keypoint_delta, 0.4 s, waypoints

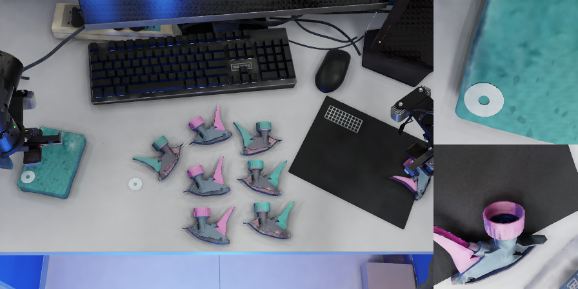R 439 755 364, 11 98 17, 79 -19 59, 44. L -287 781 332, -1 100 -1, 99 1 12, 32. Camera 870, 6 90 44, 100 -7 0

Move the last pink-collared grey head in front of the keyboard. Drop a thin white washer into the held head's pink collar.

R509500500495501498501499506 L500501500504500500495500498
